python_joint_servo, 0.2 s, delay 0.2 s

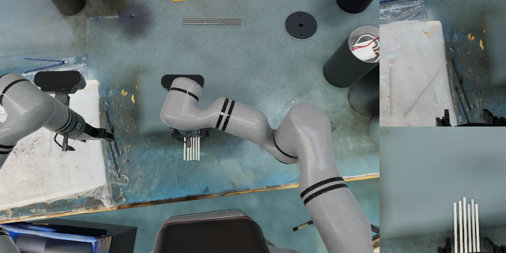R joints 84 112 -121 -56 -116 -93 249, 330 6 8, 0 0 -100, -11 -99 0, 62. L joints -51 -71 107 88 102 106 -218, 335 254 89, 0 -1 -100, -12 -99 1, 64. Camera 148 -18 840, 24 3 -97, -10 -99 -6
right.servo_j([1.467, 1.951, -2.106, -0.979, -2.020, -1.624, 4.347])
right.gripper.move(0.062)
left.servo_j([-0.889, -1.241, 1.873, 1.533, 1.779, 1.844, -3.797])
left.gripper.move(0.064)

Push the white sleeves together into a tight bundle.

right.servo_j([1.459, 1.964, -2.114, -0.956, -2.029, -1.603, 4.334])
right.gripper.move(0.050)
